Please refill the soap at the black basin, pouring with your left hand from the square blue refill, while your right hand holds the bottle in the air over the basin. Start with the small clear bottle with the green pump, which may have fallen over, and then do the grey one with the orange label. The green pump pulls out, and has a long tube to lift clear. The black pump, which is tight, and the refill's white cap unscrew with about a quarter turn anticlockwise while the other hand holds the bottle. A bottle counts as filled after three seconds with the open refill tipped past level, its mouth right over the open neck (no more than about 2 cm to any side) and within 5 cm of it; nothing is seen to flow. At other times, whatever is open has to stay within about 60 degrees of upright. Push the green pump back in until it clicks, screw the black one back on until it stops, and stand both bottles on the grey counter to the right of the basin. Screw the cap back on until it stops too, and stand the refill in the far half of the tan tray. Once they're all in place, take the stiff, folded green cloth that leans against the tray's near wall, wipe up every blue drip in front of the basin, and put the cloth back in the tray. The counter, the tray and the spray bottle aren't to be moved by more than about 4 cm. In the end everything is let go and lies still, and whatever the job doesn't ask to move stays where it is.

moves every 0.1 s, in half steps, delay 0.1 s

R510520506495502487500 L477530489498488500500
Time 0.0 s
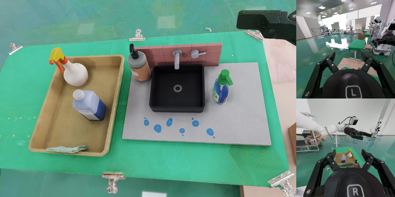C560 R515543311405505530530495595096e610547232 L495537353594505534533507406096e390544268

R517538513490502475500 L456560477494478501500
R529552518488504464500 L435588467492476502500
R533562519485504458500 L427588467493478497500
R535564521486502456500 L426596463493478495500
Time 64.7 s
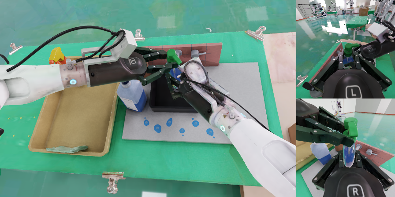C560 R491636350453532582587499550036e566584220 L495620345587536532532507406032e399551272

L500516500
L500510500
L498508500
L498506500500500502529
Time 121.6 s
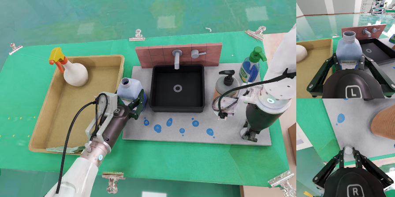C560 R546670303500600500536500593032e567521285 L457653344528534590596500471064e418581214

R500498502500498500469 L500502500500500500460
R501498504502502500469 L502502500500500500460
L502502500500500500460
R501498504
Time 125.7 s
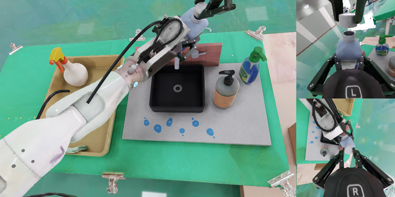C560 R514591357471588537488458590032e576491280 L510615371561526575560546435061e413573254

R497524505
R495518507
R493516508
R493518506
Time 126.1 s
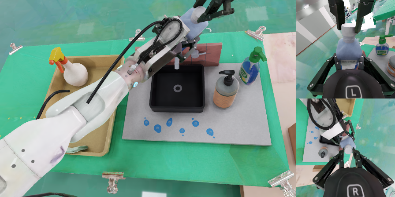C560 R513595359469588536487458590032e576495281 L510615371561526575560546435061e413573254

R497512503493516506490
R498506502488530513490
R500504500488532513490 L503498497
R500504500488534513490 L503498497
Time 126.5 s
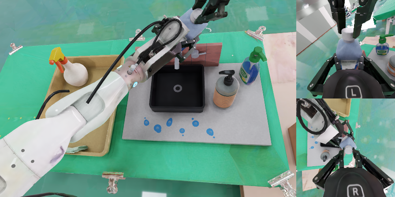C560 R512597360468588536503463593032e574496282 L510615371561526575560546435061e413573254

R500504502488534513490e498512502 L504498499
R500502502488532513490e498514502 L502496500
R500504502487534513490 L504498499
R500504502487534515490
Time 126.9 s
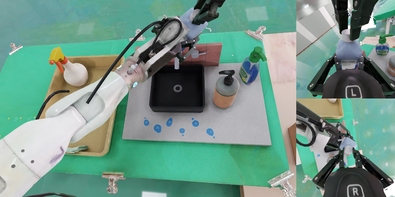C560 R512598360469588536530473592032e574498282 L510615371561526575560546435061e413573254

R500504500483546518490
R502502500478560523490 L504498499
R502500500478560523490 L504496499
R502500502479562525490 L504496499
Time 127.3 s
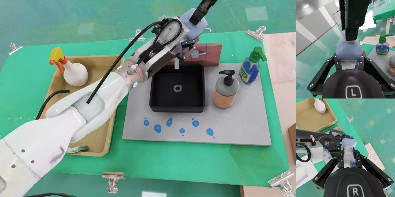C560 R512598360469588536565492576032e573497282 L510616371560527575560546435061e413573254

R502500502479562525490 L502496500
R502500502479560525490 L502496500
R502500502479562525490e504510501 L502496500
R502500502479562525490e504510501 L502496500
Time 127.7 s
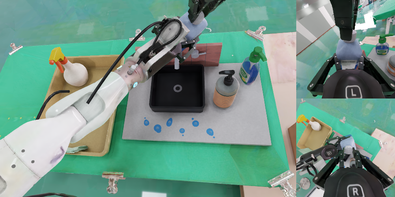C560 R512598360469588536591517537032e573497282 L510615371560527575560546435061e413573254

R502502500479562525490
R502502500477562526490
R502500500477562526490
R500500500477564526490
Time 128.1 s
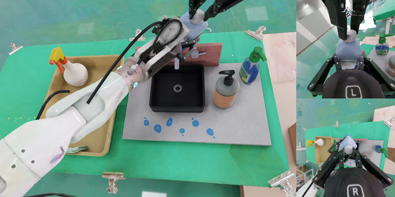C560 R512598360470588536592537489033e574497282 L510615371561527575560546435061e413573254

R500500500489536515526
R500500500498508502526
R500500500500500500523
R502498502500500500507e502508502 L484522503
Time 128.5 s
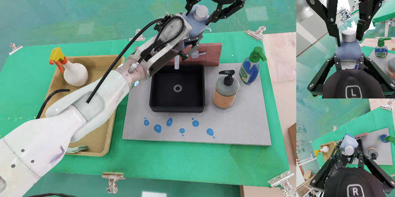C560 R512599360470588536584543466054e574496282 L512612371562524575560546435061e413573254

L488518501
L494512499
L496506501
L496504501
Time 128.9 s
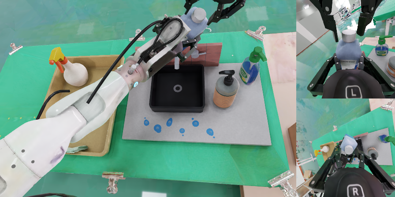C560 R512598360470588536584543466058e574497282 L510614371561526575560546435061e413573254

hold
hold
hold
hold
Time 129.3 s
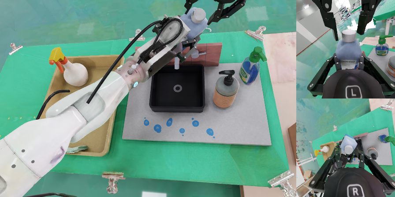C560 R512598360470588536584543466058e574497282 L510615371561526575560546435061e413573254

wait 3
R507478492
R515456482
R527442465507476496507
R538444451514452491507
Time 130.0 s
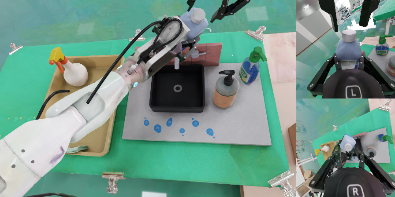C560 R514593357469588535586542470059e577495280 L510615371561526575560546435061e413574253

R547462443517438486516 L474504492499494496490
R542478441521430485512 L447510481496488493490
R540488440521428485519 L417522469494480489490
R542490440521428485513 L400520467495474487490
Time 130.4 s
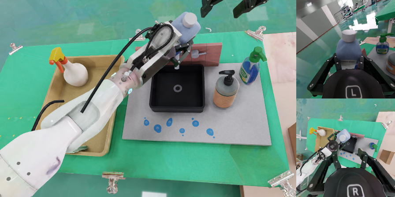C560 R522587345463587531592532521076e590493272 L502616368557525578566543438061e412576246

R540490438521426483518 L391526461495470485490
R540490438519426484512 L390522457496472482490
R536490441519428485508 L385522460494470483490
R535490443519432485500 L384524464494470483490
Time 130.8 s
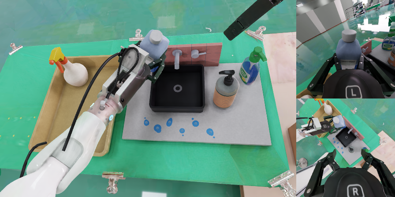C560 R531585333459588523568514572095e597495267 L479621361542523588582533452061e414580224

R528492453516444488500 L384522476494468483490
R522492462512454489500 L380524486492468481490
R512494481507476494500 L381526498492468481490
R503496495 L379526508494466483490
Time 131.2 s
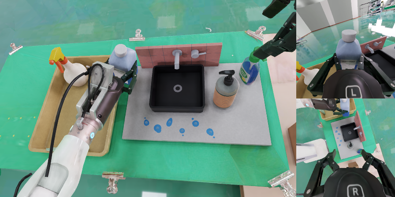C560 R536584324459590516537500593096e600496264 L454627356524524594594520471061e419580211

L381526516494466481490
L381526518494466481490e515506511
L384526522494468483490
Re499482496 L394530521495470479490
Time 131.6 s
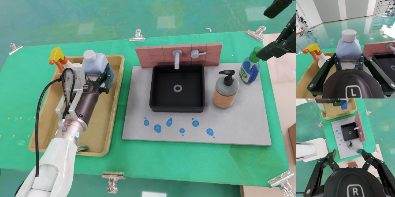C560 R537584323459590516536500593096e600496264 L428633359504526596599508494061e424582211

Re497480497 L428546516497480486490
L459560509498488492490
L487566505499494496490
L497562505
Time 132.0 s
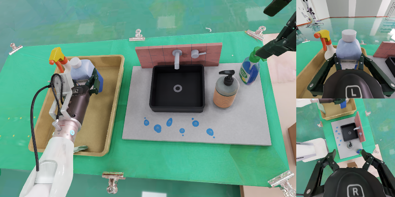C560 R537583324459590516536499593096e600494263 L414644361494529595600500507061e426583218

L505548505
L507538505
L508522507
L508514507
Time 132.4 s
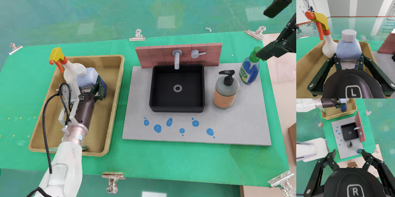C560 R537584323459590516536500593096e600493263 L414655361493530595600499508061e428584228

Re498486498 L507504505502502500528
Re498488498 L506504501500502500528
L504504499498502500524
L500506500498500500508
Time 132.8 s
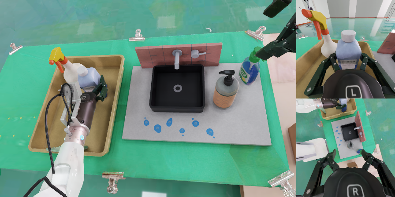C560 R536583324459590516536499593096e600492263 L415655362494528596600499507083e428584231

L501508496
L501508496
L502506498
L502506498
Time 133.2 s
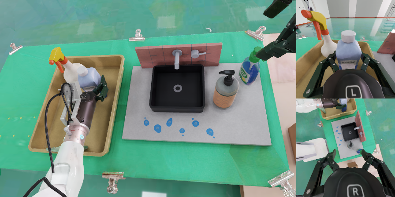C560 R537584323459590516536500593096e600492263 L414655362494529596600499507087e428584231

hold
hold
hold
hold
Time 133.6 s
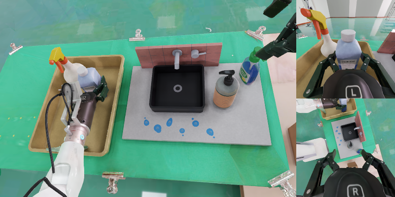C560 R537584323459590516536500593096e600492263 L415655362494529596600499507087e428584229

L501490475
L503480450
L503476420493506508500
L504468407487512513500
L500476418477526528500
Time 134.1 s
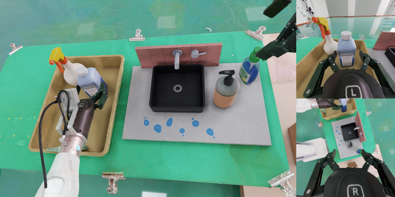C560 R537584323459590516536500593096e600492263 L416650351496531595600502504087e424582215

L504488434469536537500
L501494451478546540500
L505498456487554536500
L498498462489556525500
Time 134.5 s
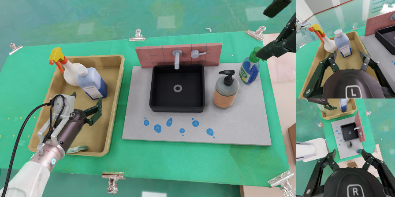C560 R537584323459590516536500593096e600492263 L418648338512547588594524475087e402569204

L499494469487554517500
L494492475482550512500
L495492479477546509500
L489492480472540512500
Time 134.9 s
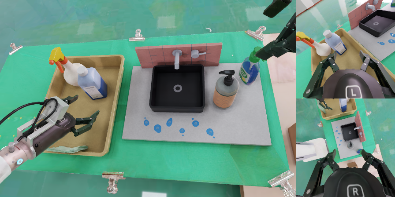C560 R537584323459590516536500593096e600492263 L419648331537558572576526440087e378548220

L489494478469536515500
L485492479468534521500
L483494477467530526500
L480494476470528531500
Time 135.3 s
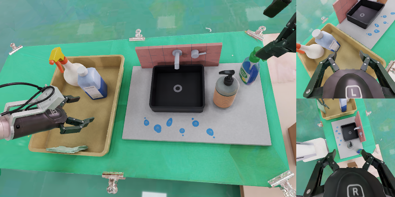C560 R537584323459590516536500593096e600492263 L418648326544577546558514420087e371530242

L479494472471528535500
L473494469476530540500
L474494465480532541500
L461492451482540541500
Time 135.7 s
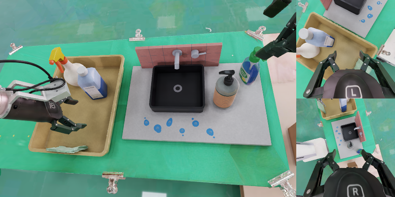C560 R537584323459590516536500593096e600492263 L414647319529593521540508409087e374521255

L451488443482546541500
L441486437483548534500
L441484437482550529500
L450488448482538520500
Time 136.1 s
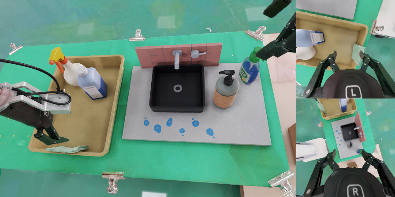C560 R537584323459590516536500593096e600492263 L404644307508600503507502400087e377518264

L467490464485528514500
L480496484491512506500
L493498497
hold
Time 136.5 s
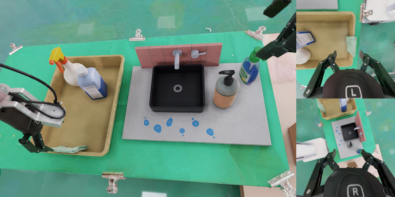C560 R537584323459590516536500593096e600492263 L398643301500600494490493401087e380517268

hold
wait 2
L504520499502500500507
L508542498504500499507
L505552495502500502507
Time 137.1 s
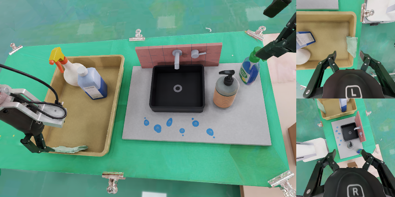C560 R537584323459590516536500593096e600492263 L399645301500600494491494401091e380518268

L501550496
L500538498
L497526497
L498514498502500500460
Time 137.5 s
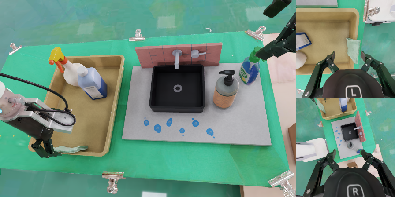C560 R537584323459590516536500593096e600492263 L400654301500600495491495401095e381522268

L498506498500500500460
L495502497500500500460
L498500498500500500460
L498500498500500500460
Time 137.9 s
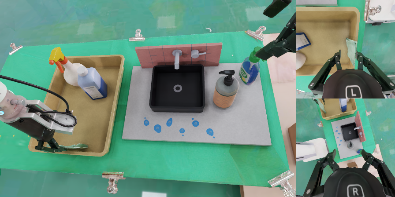C560 R537584323459590516536500593096e600492263 L400655301500600496491496401049e381523268

L498500498500500500460
L498500498500500500473
L498500498500500500489
hold
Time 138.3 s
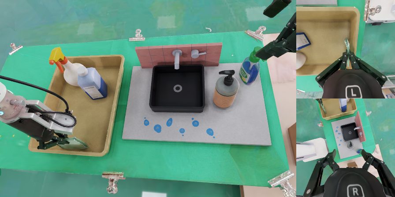C560 R537584323459590516536500593096e600492263 L399655301500600496491496401005e381523268

hold
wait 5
L506476509
L510450516
L519422529500496500496
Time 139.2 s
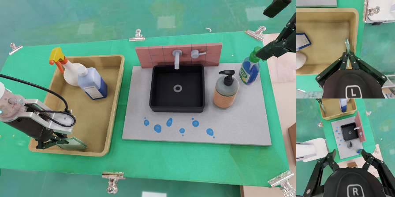C560 R537584323459590516536500593096e600492263 L400652301500600495490495401005e381522268

L523408530
L557432524495480495496
L585460512490464492496
L615482503487452488496
